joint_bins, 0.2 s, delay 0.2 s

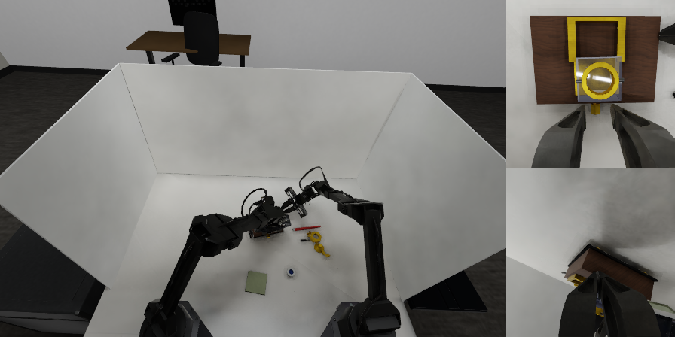R joints 5 49 -12 50 68 29, 474 -94 47, -14 72 -69, -79 -49 -36, 0. L joints -47 35 0 19 48 -71, 370 -31 63, 26 5 -96, 19 -98 0, 26. Camera -114 69 943, 70 -3 -72, -1 -100 3

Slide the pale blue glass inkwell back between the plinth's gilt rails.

128 128 128 128 128 128 0 129 128 127 128 128 128 96
